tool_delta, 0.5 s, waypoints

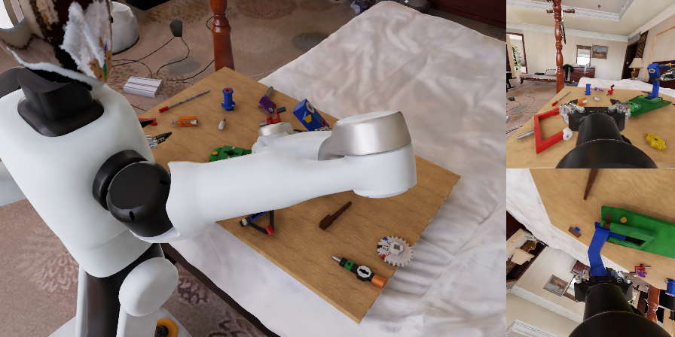R 196 742 909, 50 42 76, -84 45 30, 48. L -280 805 1012, 71 13 69, 70 -9 -70, 101. Camera 1003, 0 70 72, 100 0 0

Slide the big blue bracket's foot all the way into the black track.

R491501502504489504454
